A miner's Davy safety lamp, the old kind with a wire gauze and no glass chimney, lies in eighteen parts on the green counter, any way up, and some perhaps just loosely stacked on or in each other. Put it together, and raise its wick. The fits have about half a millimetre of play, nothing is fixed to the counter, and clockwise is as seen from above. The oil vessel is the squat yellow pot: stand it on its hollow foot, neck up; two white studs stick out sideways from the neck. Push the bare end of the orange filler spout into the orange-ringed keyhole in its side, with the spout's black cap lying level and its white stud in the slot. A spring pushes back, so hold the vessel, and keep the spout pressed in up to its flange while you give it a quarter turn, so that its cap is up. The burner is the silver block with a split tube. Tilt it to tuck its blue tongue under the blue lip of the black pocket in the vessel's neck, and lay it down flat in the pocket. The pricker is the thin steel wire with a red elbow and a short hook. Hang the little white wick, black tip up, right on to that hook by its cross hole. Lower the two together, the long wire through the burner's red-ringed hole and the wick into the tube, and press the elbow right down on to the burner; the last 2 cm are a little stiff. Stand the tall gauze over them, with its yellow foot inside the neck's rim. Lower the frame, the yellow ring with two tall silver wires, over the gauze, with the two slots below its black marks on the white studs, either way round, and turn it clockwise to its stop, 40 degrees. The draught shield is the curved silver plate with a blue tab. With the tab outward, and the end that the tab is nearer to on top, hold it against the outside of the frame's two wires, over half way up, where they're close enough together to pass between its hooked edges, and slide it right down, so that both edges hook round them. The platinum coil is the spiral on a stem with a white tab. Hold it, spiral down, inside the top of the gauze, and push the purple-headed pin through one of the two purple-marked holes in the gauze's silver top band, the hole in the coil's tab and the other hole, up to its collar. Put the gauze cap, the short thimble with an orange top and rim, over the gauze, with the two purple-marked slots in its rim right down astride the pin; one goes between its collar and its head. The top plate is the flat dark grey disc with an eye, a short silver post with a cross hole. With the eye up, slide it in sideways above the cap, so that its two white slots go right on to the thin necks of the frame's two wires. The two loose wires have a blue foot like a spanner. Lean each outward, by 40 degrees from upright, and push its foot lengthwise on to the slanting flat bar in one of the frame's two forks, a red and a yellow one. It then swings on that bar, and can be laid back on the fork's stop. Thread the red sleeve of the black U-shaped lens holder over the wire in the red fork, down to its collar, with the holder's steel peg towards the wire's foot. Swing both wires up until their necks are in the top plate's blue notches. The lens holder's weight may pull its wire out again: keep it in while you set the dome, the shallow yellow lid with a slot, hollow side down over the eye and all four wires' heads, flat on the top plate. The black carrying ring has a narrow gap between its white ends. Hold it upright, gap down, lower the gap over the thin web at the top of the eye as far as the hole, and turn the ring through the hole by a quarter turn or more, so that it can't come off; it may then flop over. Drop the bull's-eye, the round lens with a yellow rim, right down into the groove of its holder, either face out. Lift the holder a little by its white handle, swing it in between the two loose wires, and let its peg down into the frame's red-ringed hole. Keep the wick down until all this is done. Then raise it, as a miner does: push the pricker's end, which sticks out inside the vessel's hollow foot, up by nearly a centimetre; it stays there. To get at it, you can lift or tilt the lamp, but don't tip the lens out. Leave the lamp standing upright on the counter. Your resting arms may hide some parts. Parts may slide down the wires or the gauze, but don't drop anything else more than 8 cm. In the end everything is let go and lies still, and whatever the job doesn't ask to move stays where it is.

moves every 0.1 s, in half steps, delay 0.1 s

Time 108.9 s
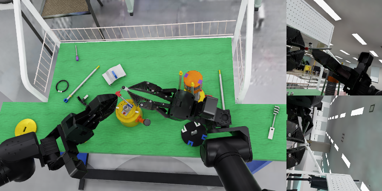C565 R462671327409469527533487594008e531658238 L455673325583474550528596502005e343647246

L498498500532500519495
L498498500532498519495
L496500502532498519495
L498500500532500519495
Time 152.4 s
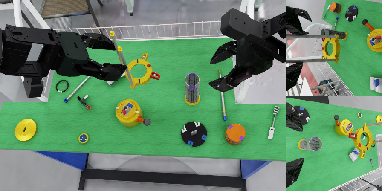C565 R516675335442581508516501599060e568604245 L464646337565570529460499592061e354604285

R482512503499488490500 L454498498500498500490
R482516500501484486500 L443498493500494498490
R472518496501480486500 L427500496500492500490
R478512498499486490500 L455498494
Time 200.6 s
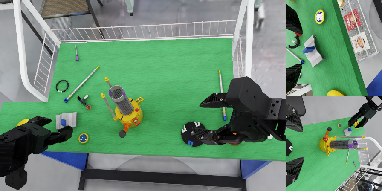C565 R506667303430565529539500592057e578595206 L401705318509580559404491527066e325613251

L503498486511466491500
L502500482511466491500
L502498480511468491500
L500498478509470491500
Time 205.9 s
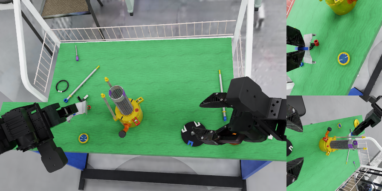C565 R506667303430565529539500592057e578595206 L415695325508590543409524467007e333619261

L521476516478480478493
L519476514476480478494
L517474515478480480493
L517472513478480480494
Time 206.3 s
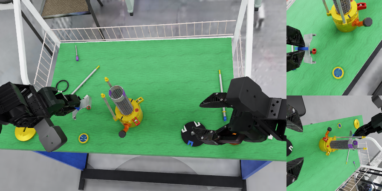C565 R506667303430565529539500592057e578595206 L420690327520595526421531448007e334618264

L515472511476478480493
L511470511478478480493
L513470509478478480494e506508501
L513470507476478480493e506510503
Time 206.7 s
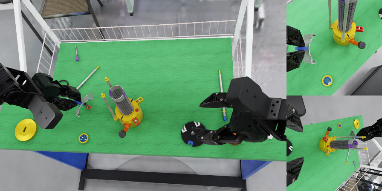C565 R506667303430565529539500592057e578595206 L423684328531594513435531431007e335618265

L516474503474478480494
L514470505476476482494
L516470503476476482494
L518468500476478480493
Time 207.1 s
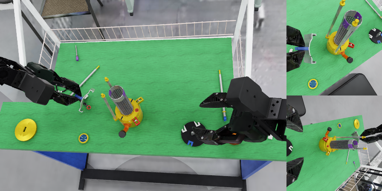C565 R506667303430565529539500592057e578595206 L427677328543590502452525416007e337619266

L520468500476478480494
L522468502476478480494
L524468500474478480494
L526470500474478480494
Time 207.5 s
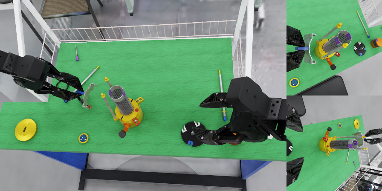C565 R506667303430565529539500592057e578595206 L433670327557582494469514406007e338620267

L528470500476480480494
L530474498474480480494
L530476498472480480494
L518488499485490489494
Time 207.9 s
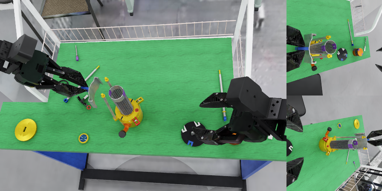C565 R506667303430565529539500592057e578595206 L438664326568572488483501402007e340622268

L504498502
hold
hold
L510508499502500504494
L522516498505502508494
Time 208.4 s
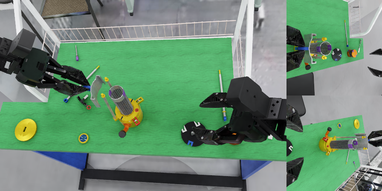C565 R506667303430565529539500592057e578595206 L439665327568572489484500401007e341623269

L528516494502504504494
L526514494
L518524497
L512534495
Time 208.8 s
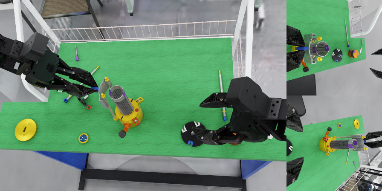C565 R506667303430565529539500592057e578595206 L444668326567573489482502402007e344624271

L504546498
L500552498
L498548496
L500540496
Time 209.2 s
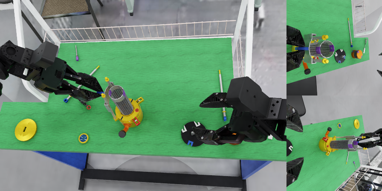C565 R506667303430565529539500592057e578595206 L445677326567573489483501402007e344627270

L500534498
L500532498
L500532498
L500532498
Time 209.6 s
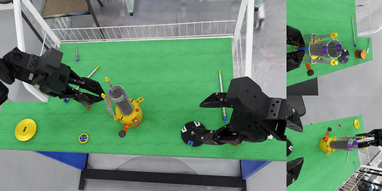C565 R506667303430565529539500592057e578595206 L444683326567573489483501402007e345630269

L500530496
L500526498
L500520498
L500512498
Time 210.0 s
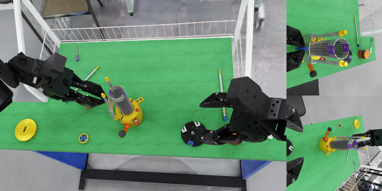C565 R506667303430565529539500592057e578595206 L444687326567573489483501402007e345631268

L500514498
L500516498
L498520498
L498518498
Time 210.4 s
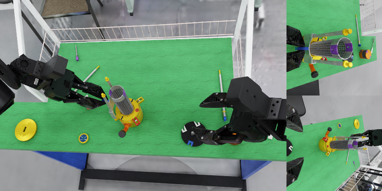C565 R506667303430565529539500592057e578595206 L444689326567573489482501402007e346632268

L500514498
L500506498
L500504498
L500504498
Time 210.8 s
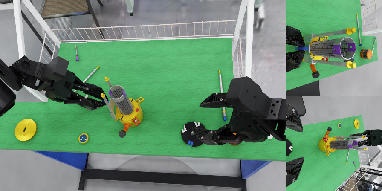C565 R506667303430565529539500592057e578595206 L444691326567573489483501402007e346632268

L500504498
L500504498
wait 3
L500502500498500502514
L500502500498500502510
L500500498500500500508
L498496502
L498496502
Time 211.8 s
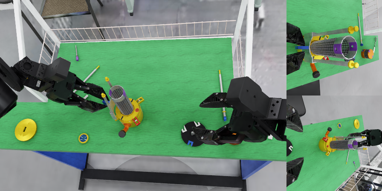C565 R506667303430565529539500592057e578595206 L444692325566574488482500402016e346632268

L500496502
L500496502
L500496504
L500494504
L500494502
L500494502
L500494504
L500496504
L500496504
L500494502
L500494502
L500496502
L498496502
L498496502
L500496502
L500496502
L500496502
L498496502
L498496502
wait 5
R511512509502490496469 L486482503500500500506
R520524518503482490469 L470466504500500500506
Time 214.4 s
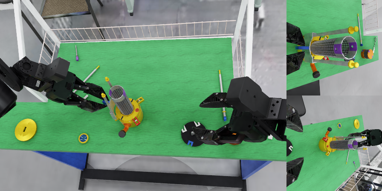C565 R507668303430566526534499594044e578597210 L442689326567574488482500402018e344631267

R526532528503476486475 L465468511502494500505
R531536532503470484490 L468478507502490498500
R533534533504470482500 L470498504504480496500
R533530531504470482500 L468516505506470496500
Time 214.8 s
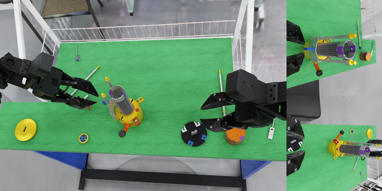C565 R513675308434574514515494599027e577601219 L436685328569572496491503400021e339628263

R530528528504468482500 L470522502506466496500
R530528524506470481500 L474516504505464494500
R530528520506470481500 L478514506503466494500
R529528516506468481500 L478514506501466494500
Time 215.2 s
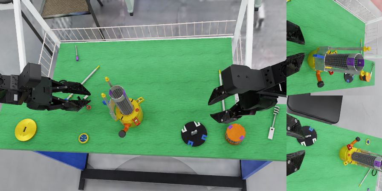C565 R519681312443582502489490599027e574605229 L430688331570569518518507402021e332628254

R529524512506470481500 L483512509501464494500
R531524505506470479500 L483514509502464496500
R530524501506468481500 L487510511502466496500
R530524499506468481500 L487510513502466496500
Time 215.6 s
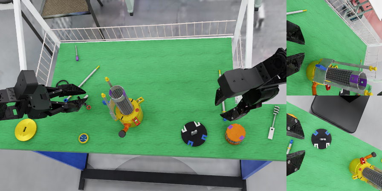C565 R525687313456590494465488593027e572607235 L426690334566565538544507411021e330629247

R538524495506470481500 L489510515501464494500e506528475
R537522491507468483500e493514511 L491510515500464494500e512536477
R547524484507468483500e494514504 L493510517500466494500
R549524482509468483500 L492508523502466496500
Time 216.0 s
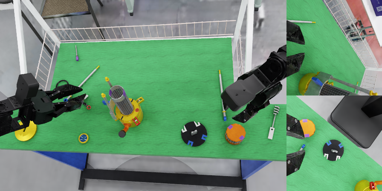C565 R535692310472596490439491579027e570609238 L423692340554562557569506428021e332635243

R558524477509468485500 L492512521500464496500
R560524473507470487500 L492512521500466496500
R543518480503482490500 L495508512500480498500
R539520481505482492500 L493512515500480498500
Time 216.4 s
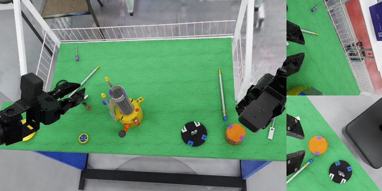C565 R544696306482598490426493567027e571609237 L422693343544561566581505442021e336642242

R550526478507474487500 L486514525502470498500
R544522478503482490500 L495514514500478496500
R537522483505480490500 L492514521502476496500
R548528480509472483500 L481518534504466498500
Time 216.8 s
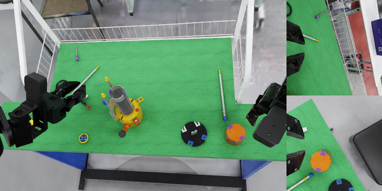C565 R555702302494600494414498551027e571609235 L419695350529558576592504462021e344649241

R547528482508470479500 L483528536502464498500
R535526487508470479500 L479528540502464498500
R513514493503482490500 L478530546502464498500
R500504496 L474532554504464498500
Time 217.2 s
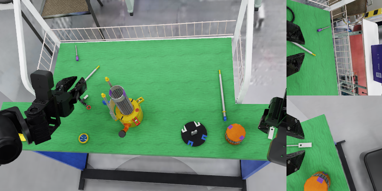C565 R561706300506600498407507537027e572608234 L414700359508556583599503488021e355657242

L475534556504466498500
L476534550502470498500
L481526540502478498500
L483522534500482500500
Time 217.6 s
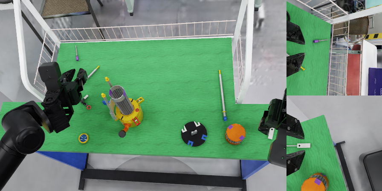C565 R561706300506600498407506537027e572609234 L410706369493554584600501508021e366662245

L484518527500486500500e539510513
L490512525500490498500e533508509
L492512519500490498500
L493508517502492500500
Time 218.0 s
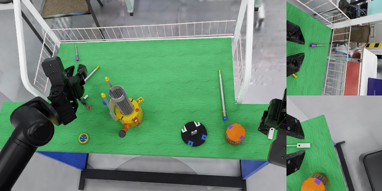C565 R561706300506600498407506537027e572609234 L408708373487554583599500516021e372663248

L495508512500494500500
L495508510500494500500
L495506512500494500500
L495506512500494500500
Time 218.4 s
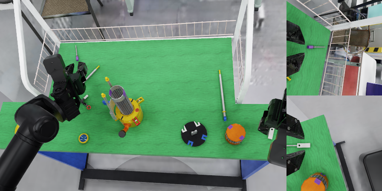C565 R561706300506600498407506537027e572609234 L407710376483554583598500520021e374663249

L495502510
L498502502e495494510
Le493494507
hold
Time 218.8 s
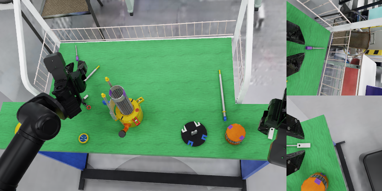C565 R561706300506600498407506537027e572609234 L406710377482553583598500521021e375662251

hold
hold
R500514500500500502500 L499510512
R500528500500500504500 L496518522
R500532496499500506500 L494518523
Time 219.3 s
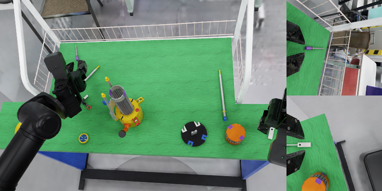C565 R561709301504600498407504536027e572609235 L405712380482553583598500521021e375662252

R502526496 L495514516
R504520496 L497510514
R501518494 L499510512
R501520494 L499508512
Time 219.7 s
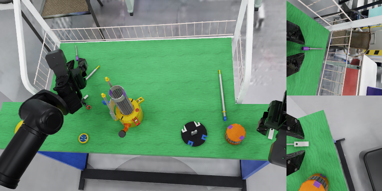C565 R561712301503600498407503536027e571611236 L404714382482554583598500521021e377661255

R500520494 L499508512e495492514
R500520494 L499508512e495490514
R502516496 L495506508
R502508496 L498504504
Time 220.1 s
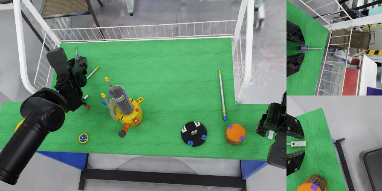C565 R561715300502600498407503536027e570612236 L404715384482553583598500521021e377660257

R502504496
R500504494
R500504494
R501504494
R502504496
R502504496
R502504496
R500504494
R500504494
R500502496
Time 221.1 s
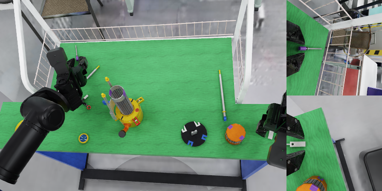C565 R561715300503600498407503536027e570612237 L404715385482553583598500521021e377659257

hold
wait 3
R502502498500500500473 L500500500502500500478
R500502498500500500473 L500500500502500500478
R500500500500500500482 L500502498500500500486
